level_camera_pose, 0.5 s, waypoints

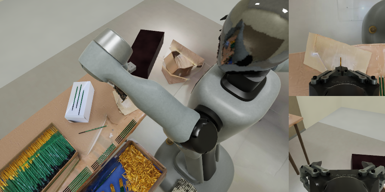R 461 751 957, -79 57 20, 24 -1 97, 101. L -118 914 524, 0 100 0, 72 0 -69, 2. Camera 1163, 0 86 52, 100 0 0
R615688489421557520524499597101 L471729381500600500572500431002

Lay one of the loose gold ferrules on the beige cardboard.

L470731387500600500572500431000
